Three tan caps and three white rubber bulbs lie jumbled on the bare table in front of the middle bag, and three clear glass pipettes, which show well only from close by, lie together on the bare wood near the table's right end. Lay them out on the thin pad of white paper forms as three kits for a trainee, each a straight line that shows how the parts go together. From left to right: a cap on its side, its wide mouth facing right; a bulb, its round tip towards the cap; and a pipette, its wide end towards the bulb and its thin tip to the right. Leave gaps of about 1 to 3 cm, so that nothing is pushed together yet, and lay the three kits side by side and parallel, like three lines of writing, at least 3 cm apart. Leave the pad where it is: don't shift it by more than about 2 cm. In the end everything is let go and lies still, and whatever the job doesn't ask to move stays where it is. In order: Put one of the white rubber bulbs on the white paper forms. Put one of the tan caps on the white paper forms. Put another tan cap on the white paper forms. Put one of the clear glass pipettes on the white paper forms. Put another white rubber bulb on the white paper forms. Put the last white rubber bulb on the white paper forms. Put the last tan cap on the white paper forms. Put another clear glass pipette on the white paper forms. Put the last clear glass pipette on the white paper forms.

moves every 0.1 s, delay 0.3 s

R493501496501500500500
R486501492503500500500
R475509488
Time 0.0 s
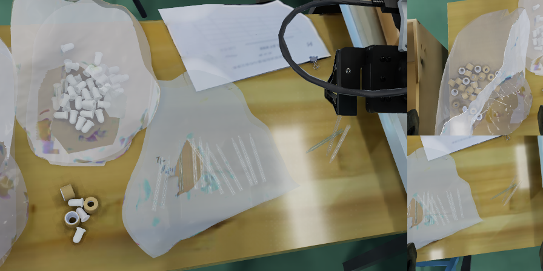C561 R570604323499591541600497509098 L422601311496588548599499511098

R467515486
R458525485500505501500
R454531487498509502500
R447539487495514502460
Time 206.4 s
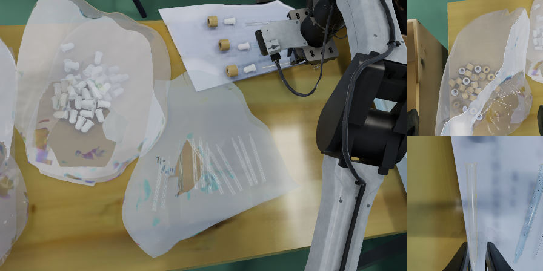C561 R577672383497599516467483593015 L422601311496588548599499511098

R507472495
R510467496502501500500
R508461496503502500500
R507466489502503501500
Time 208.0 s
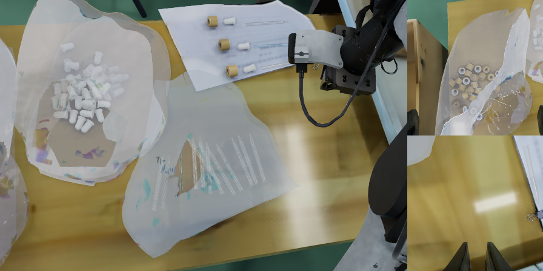C561 R581650353496598520508480598015 L422601311496588548599499511098

R508495469505520505500
R505499471502512504500
R503504486501506502500
R501510497499503500500
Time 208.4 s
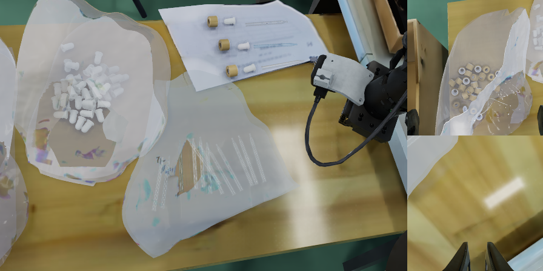C561 R585646336498597526539477589015 L422601311496588548599499511098

R501509502
R502508502
R502508502
R502508502
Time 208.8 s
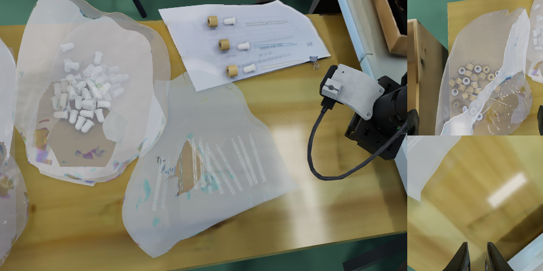C561 R586646331498596527545477586015 L422601311496588548599499511098

R502508502
R502508501
R502508501
R502508501
R502507500
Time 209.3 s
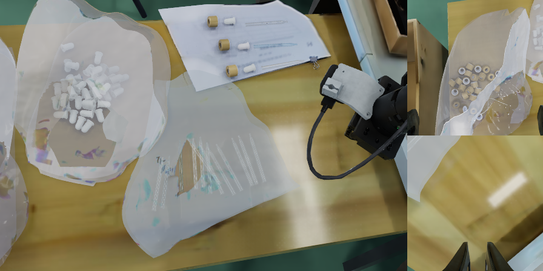C561 R586646332498596527546477586015 L422601311496588548599499511098

R502507500
R501506499
R501506499
R501506499
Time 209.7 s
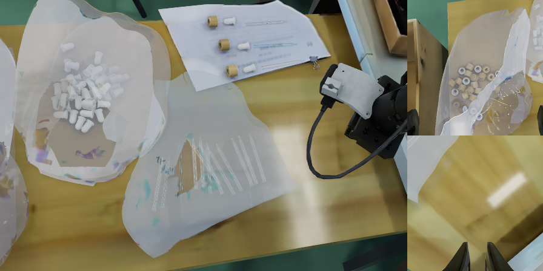C561 R587646332498596527546477586015 L422601311496588548599499511098

R501506499
R501506499
R501505499
R502504500
R502502500
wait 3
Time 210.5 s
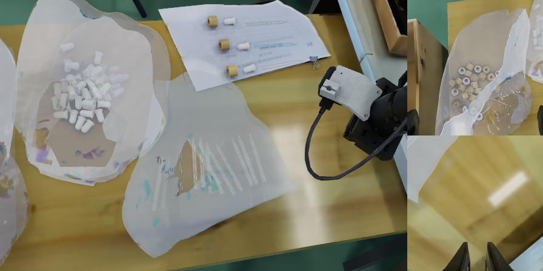C561 R587648332498596527546477586015 L422601311496588548599499511098

hold
hold
hold
hold
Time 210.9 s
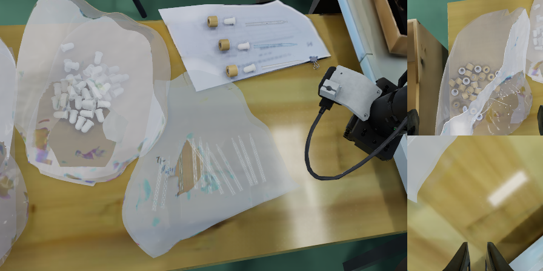C561 R587648332499596527546477586015 L422601311496588548599499511098

hold
hold
hold
hold
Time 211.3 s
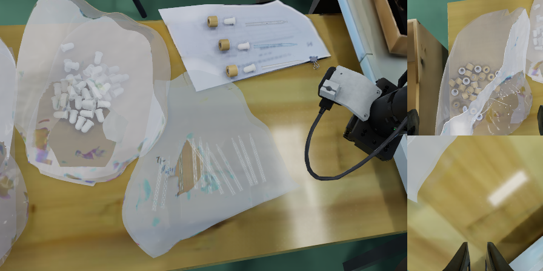C561 R587648332499596527546477586015 L422601311496588548599499511098

hold
hold
hold
hold
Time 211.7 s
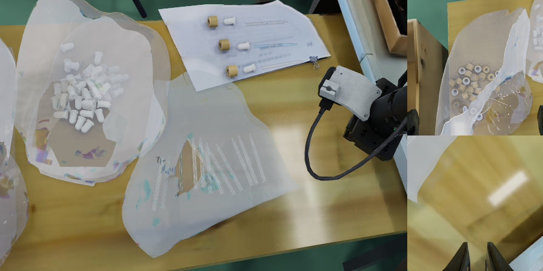C561 R587648332499596526546477586015 L422601311496588548599499511098

done
